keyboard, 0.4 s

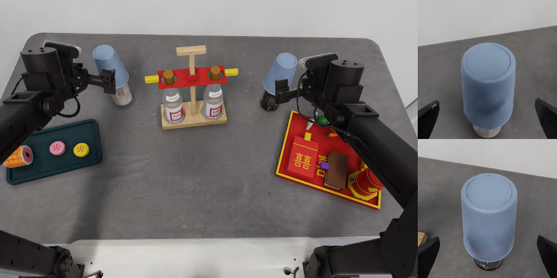R 245 549 470, -25 52 82, 96 1 28, 92. L -281 546 485, 20 51 84, 97 -1 -23, 91. Camera 747, 3 89 46, 100 -3 0

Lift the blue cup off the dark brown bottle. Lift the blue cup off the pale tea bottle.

R> f1 w2
